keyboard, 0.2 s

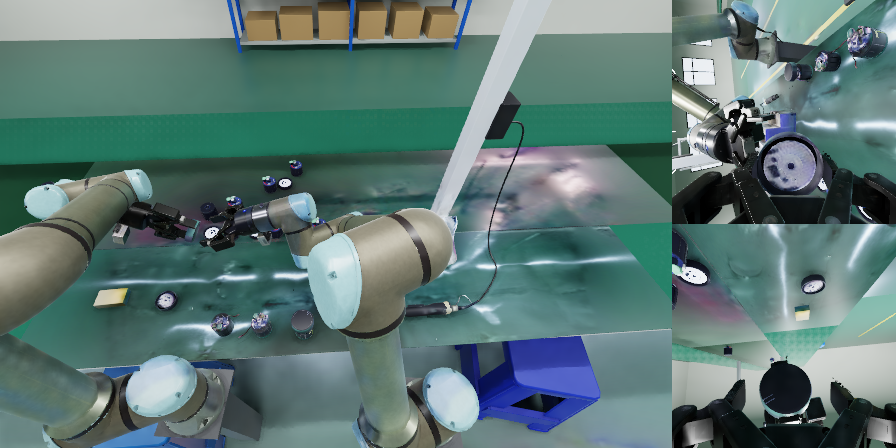R -359 666 514, -94 34 -1, -2 -8 -100, 87. L -402 666 518, 91 42 -6, -41 91 9, 67. Camera 926, 1 77 63, 100 -1 0

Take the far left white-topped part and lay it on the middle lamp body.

R> a11 f5 w1 L> d11 f5 s1 x19
